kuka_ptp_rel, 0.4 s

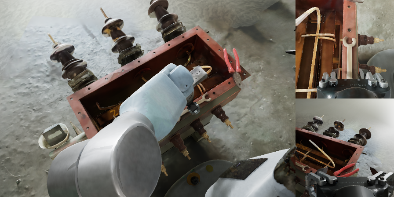R joints -159 49 144 119 79 -34 -50, 302 -435 874, 74 35 -57, 42 -91 -1, 104. L joints 99 82 -74 -107 -107 26 26, 356 -92 682, -4 -34 -94, -100 3 3, 52. Camera 170 220 1461, 36 -23 -90, -58 -82 -3

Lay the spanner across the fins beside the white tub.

L: PTP_REL {A1 -0.06, A2 0.17, A3 -0.10, A4 0.06, A5 -0.04, A6 0.31, A7 0.05}
L: GRIP(10.2)
